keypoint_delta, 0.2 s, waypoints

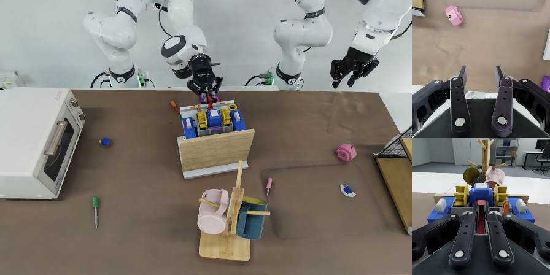R 26 641 618, 20 13 -97, -98 0 -21, 10. L 456 568 628, 0 100 1, -99 0 -13, 48. Camera 884, 2 81 58, 100 -2 0

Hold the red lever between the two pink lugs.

R500509500490499498510499502 L500500500504500501496500499
